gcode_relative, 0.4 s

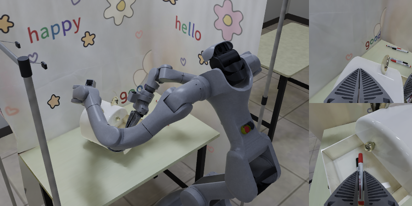R 462 159 124, 1 61 -79, 97 -19 -13, 13. L 621 242 251, 52 -55 -66, -73 -69 0, 0. Camera -794 1015 1332, 63 -53 -56, -64 -77 0

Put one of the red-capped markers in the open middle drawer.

T1 G91 G1 X0.3 Y1.0 Z0.4 A-0.1 B0.2 C0.0 S28.1
